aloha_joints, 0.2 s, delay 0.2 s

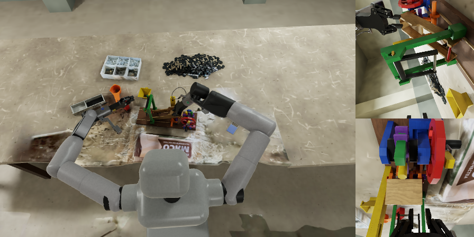R joints 109 36 -104 -87 -116 -46 -49, 470 -20 139, 9 51 -86, -98 17 0, 21. L joints -82 60 104 -67 37 -41 40, 566 222 151, 52 -85 -6, 17 17 -97, 20. Camera -122 -22 1145, 48 -1 -88, -5 -100 -1
[-1.428, 1.055, 1.809, -1.167, 0.651, -0.719, 0.694, 0.29, 1.895, 0.631, -1.822, -1.511, -2.025, -0.807, -0.857, 0.29]

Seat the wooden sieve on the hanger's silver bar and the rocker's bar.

[-1.428, 1.055, 1.809, -1.167, 0.651, -0.719, 0.694, 0.29, 1.901, 0.451, -1.873, -1.410, -2.055, -0.893, -0.871, 0.30]
